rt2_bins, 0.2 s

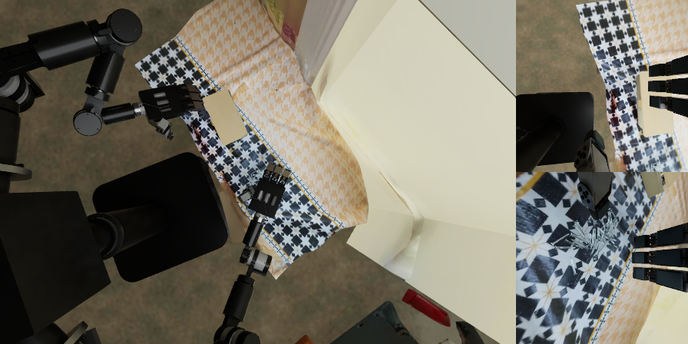R 545 -37 51, 4 4 -100, -99 -15 -4, 79, tips -112 -54 138, -134 -142 137, -109 -162 137, -83 -180 130. L 323 285 162, -37 -9 -92, 71 62 -34, 114, tips -113 42 144, -161 173 125, -135 195 125, -108 213 118. Camera 519 -35 1200, 2 4 -100, 93 -37 0

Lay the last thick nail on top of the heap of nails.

0 127 128 132 128 128 128 37 128 133 130 117 116 126 117 115 126 118 115 126 128 128 128 128 128 128 0 128 128 128 128 128 128 128 128 128 128 128 128
